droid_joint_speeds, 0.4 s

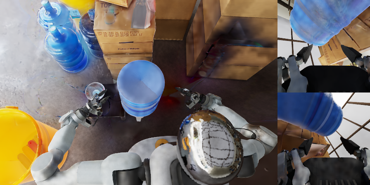R joints -45 41 -20 77 -82 8 77, 408 -115 491, 26 85 46, -64 -21 74, 87. L joints 44 -13 27 -78 66 8 -81, 420 310 529, 48 -83 29, 74 21 -63, 88. Camera 33 169 1514, 35 -4 -94, -10 -99 0

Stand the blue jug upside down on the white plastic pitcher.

[-0.02, -0.03, 0.01, 0.01, 0.01, -0.01, 0.03, 0.02, 0.00, 0.01, -0.01, 0.00, 0.00, 0.00, -0.01, 0.03]
